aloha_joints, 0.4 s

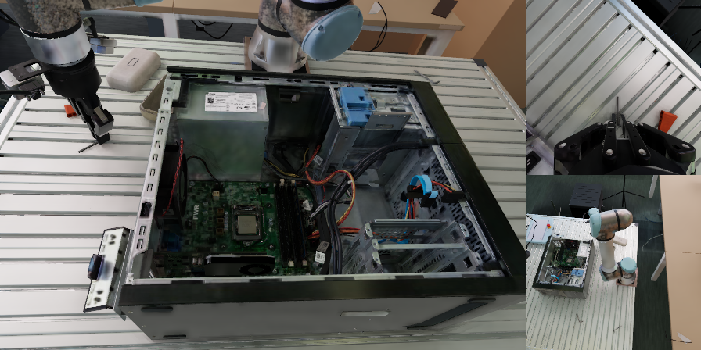R joints 23 -76 127 -141 -90 -201, 298 -364 18, 0 1 -100, -73 -69 0, 14. Camera 735 -123 484, -59 11 -80, 5 99 10
[0.396, -1.327, 2.215, -2.467, -1.570, -3.504, 0.16]

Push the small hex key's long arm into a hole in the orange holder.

[0.398, -1.327, 2.215, -2.466, -1.570, -3.504, 0.16]
